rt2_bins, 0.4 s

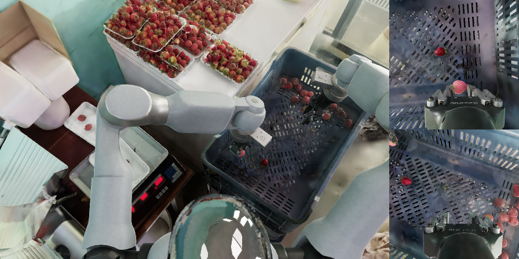R 526 -366 232, 4 20 -98, 96 -28 -2, 43. L 398 -123 203, 1 -6 -100, -74 67 -5, 31. Camera -30 22 1277, 44 2 -90, 0 -100 -2

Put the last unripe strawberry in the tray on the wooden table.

0 128 128 128 128 128 128 144 128 130 143 128 128 130 181
